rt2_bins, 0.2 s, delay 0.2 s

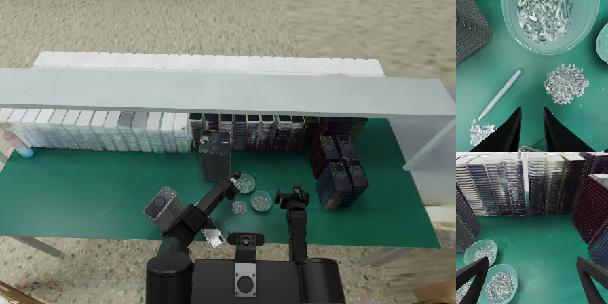R 439 -236 267, 93 -1 -37, -1 -100 -1, 99. L 492 39 97, 17 -11 -98, -57 -83 -1, 25. Camera -108 48 1356, 57 0 -82, 2 -100 1

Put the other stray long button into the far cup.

0 128 128 128 128 128 128 3 118 142 106 131 136 128 189
